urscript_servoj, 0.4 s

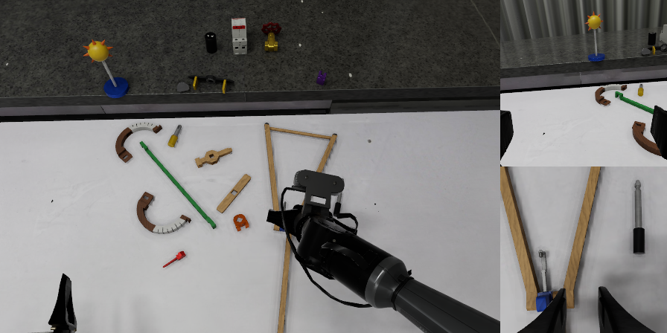R joints 44 94 -55 -36 46 82, 315 -147 85, 49 -13 -86, -27 -96 -1, 19. L joints 1 1 3 -3 7 7, 188 300 189, 100 2 -7, 1 -100 -10, 100. Camera 91 -23 710, 48 -2 -88, -5 -100 0
servoj([0.7670, 1.6431, -0.9543, -0.6233, 0.8008, 1.4357]) # right
rq_move(205) # right
servoj([0.0106, 0.0179, 0.0503, -0.0588, 0.1184, 0.1238]) # left
rq_move(0) # left

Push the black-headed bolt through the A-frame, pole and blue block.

servoj([0.6097, 1.6017, -0.8830, -0.6035, 0.7234, 1.3211]) # right
rq_move(206) # right
